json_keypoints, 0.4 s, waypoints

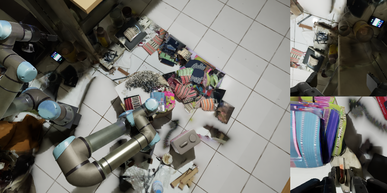R 195 -286 33, 0 0 -100, -93 -38 0, 23. L 381 355 432, 49 -2 -87, 2 100 -2, 88. Camera -5 -314 1349, 22 7 -97, 30 -95 0
{"right": {"points": [195.0, -285.7, 152.5, 214.5, -277.7, 32.4, 174.7, -293.9, 32.6]}, "left": {"points": [321.8, 357.6, 536.8, 381.5, 408.6, 431.3, 379.7, 301.1, 433.1]}}

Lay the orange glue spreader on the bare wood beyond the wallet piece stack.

{"right": {"points": [194.3, -286.0, 137.1, 213.8, -277.8, 17.0, 173.7, -294.2, 17.2]}}
